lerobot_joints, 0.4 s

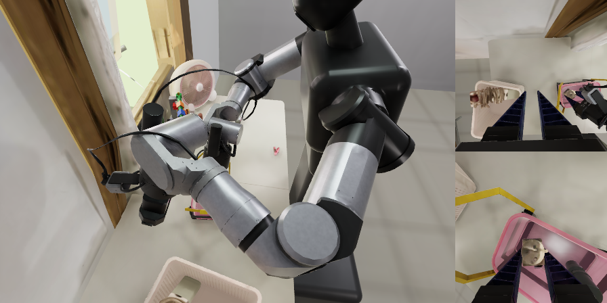R joints -65 -13 68 -80 -52 65 -43, 332 131 42, 15 36 -92, 54 -81 -23, 40. L joints -46 77 -24 -107 75 89 52, 426 325 252, 32 0 -95, -1 -100 0, 26. Camera 215 637 828, 8 -70 -71, -99 -12 1
{"right_j1.pos": -65.1, "right_j2.pos": -13.1, "right_j3.pos": 68.2, "right_j4.pos": -80.1, "right_j5.pos": -51.7, "right_j6.pos": 65.4, "right_j7.pos": -43.3, "right_grip.pos": 39, "left_j1.pos": -46.5, "left_j2.pos": 76.8, "left_j3.pos": -24.4, "left_j4.pos": -106.9, "left_j5.pos": 74.9, "left_j6.pos": 88.8, "left_j7.pos": 52.2, "left_grip.pos": 25}

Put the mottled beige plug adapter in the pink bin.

{"right_j1.pos": -65.1, "right_j2.pos": -12.5, "right_j3.pos": 70.1, "right_j4.pos": -78.0, "right_j5.pos": -52.1, "right_j6.pos": 62.9, "right_j7.pos": -43.5, "right_grip.pos": 0, "left_j1.pos": -46.5, "left_j2.pos": 76.8, "left_j3.pos": -24.4, "left_j4.pos": -106.9, "left_j5.pos": 74.9, "left_j6.pos": 88.8, "left_j7.pos": 52.2, "left_grip.pos": 26}
